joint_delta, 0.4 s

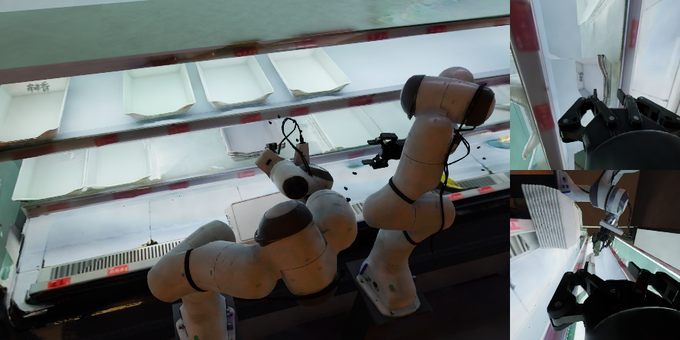R joints -17 9 -33 -138 53 62 -68, 322 -353 304, 9 100 2, 1 -2 100, 88. L joints 33 -54 -94 -137 -141 194 -23, 405 -12 297, 92 -5 -40, -40 1 -92, 51. Camera -560 295 1135, 72 -19 -67, -26 -97 0

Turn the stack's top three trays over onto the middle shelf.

R500500500500500500500501 L479474488472491492494499
